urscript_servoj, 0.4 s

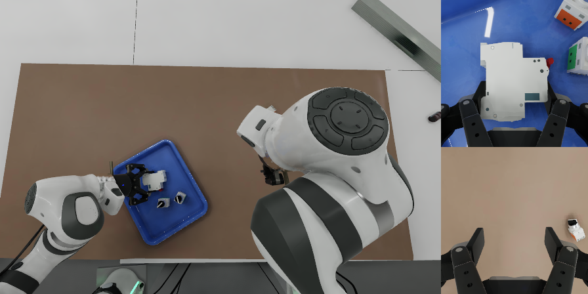R joints 21 5 9 -98 -1 103 -67, 511 -116 249, 0 -1 -100, 99 14 -1, 71. L joints -25 -6 11 -149 -52 144 113, 438 255 18, 8 -51 -86, -99 -15 0, 69. Camera 461 9 751, 15 -2 -99, 0 -100 2
servoj([0.3607, 0.0862, 0.1508, -1.7147, -0.0248, 1.7890, -1.1780]) # right
rq_move(48) # right
servoj([-0.4367, -0.0998, 0.1895, -2.6055, -0.9027, 2.5071, 1.9795]) # left
rq_move(55) # left

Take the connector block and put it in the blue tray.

servoj([0.3608, 0.0957, 0.1510, -1.7059, -0.0253, 1.7923, -1.1760]) # right
rq_move(50) # right
servoj([-0.4548, -0.0793, 0.2093, -2.5868, -0.9347, 2.5028, 2.0006]) # left
rq_move(170) # left
